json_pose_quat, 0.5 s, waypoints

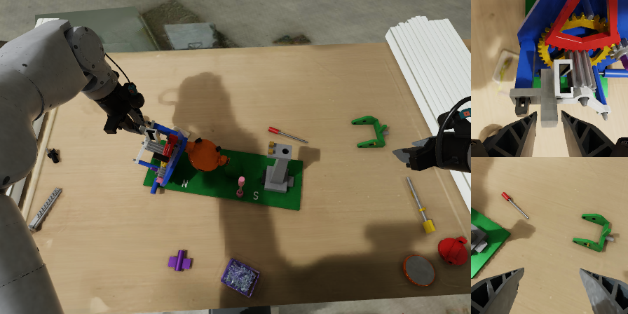R 371 -360 235, 54 19 -82, 34 -94 0, 50. L 520 246 131, -6 -24 -97, -98 21 1, 22. Camera 101 15 757, 46 -2 -89, -5 -100 0
{"right": {"position": [0.371, -0.360, 0.235], "rotation": [0.049, -0.940, -0.163, -0.296], "gripper": 0.050}, "left": {"position": [0.520, 0.246, 0.131], "rotation": [0.101, 0.623, -0.772, 0.076], "gripper": 0.022}}

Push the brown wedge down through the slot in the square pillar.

{"right": {"rotation": [0.050, -0.940, -0.163, -0.296]}, "left": {"position": [0.522, 0.256, 0.170], "rotation": [0.098, 0.624, -0.771, 0.078], "gripper": 0.044}}
